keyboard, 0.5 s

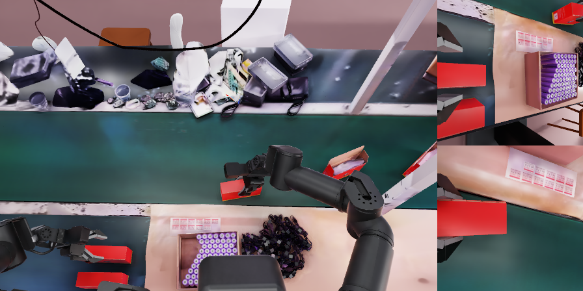R 67 1239 447, -38 92 -6, -17 -1 98, 46. L -393 1164 213, 59 80 -2, -2 -1 -100, 57. Camera 1304, -1 90 45, 100 1 0

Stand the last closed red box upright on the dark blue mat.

R> d1 r27 z11 L> d107 r6 w57 i3 l7
